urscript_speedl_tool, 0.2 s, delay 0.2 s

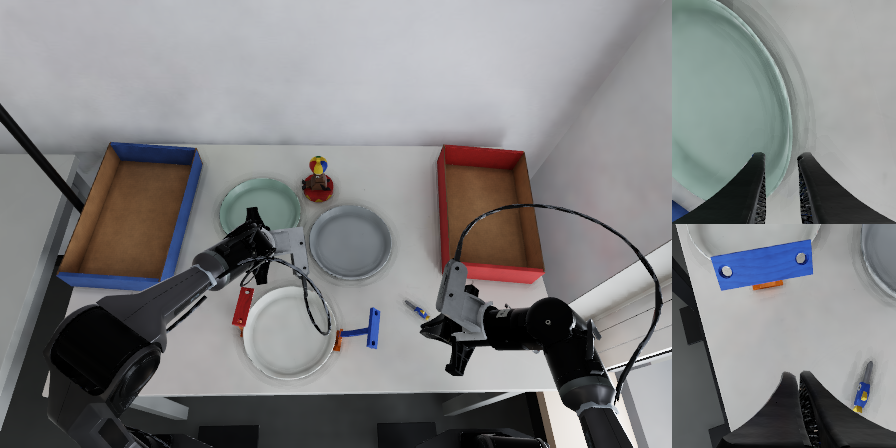R 182 707 189, -57 81 15, 34 6 94, 6. L -130 789 384, -8 89 45, 15 46 -88, 21. Camera 850, 3 87 48, 100 -3 0

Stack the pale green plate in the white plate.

speedl(in_tool([0.000, 0.000, 0.000, 0.00, 0.00, 0.00]), a=5) # right
rq_move(237) # right
speedl(in_tool([-0.003, 0.001, 0.034, -0.01, 0.02, 0.00]), a=5) # left
rq_move(196) # left
